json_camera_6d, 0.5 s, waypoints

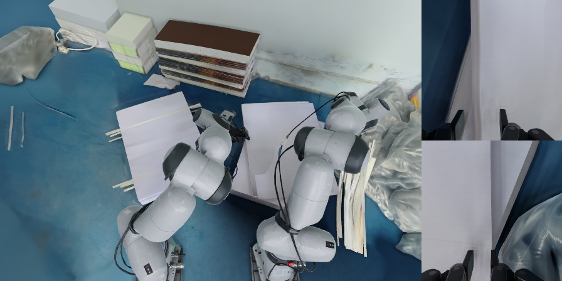R 614 13 1297, -34 47 81, 94 15 31, 24. L 185 -5 1310, 71 31 63, 70 -36 -61, 45. Camera 1237, -1 -47 -88
{"right": {"position": [0.614, 0.013, 1.297], "rotation": [-0.024, -0.869, 0.494, 0.940, 0.149, 0.306], "gripper": 0.024}, "left": {"position": [0.185, -0.005, 1.310], "rotation": [-0.033, -0.879, 0.476, 0.704, -0.359, -0.613], "gripper": 0.045}}

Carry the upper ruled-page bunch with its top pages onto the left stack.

{"right": {"position": [0.601, 0.012, 1.307], "rotation": [-0.027, -0.876, 0.482, 0.940, 0.142, 0.310], "gripper": 0.023}, "left": {"position": [0.187, -0.006, 1.316], "rotation": [-0.030, -0.882, 0.471, 0.705, -0.353, -0.615], "gripper": 0.045}}
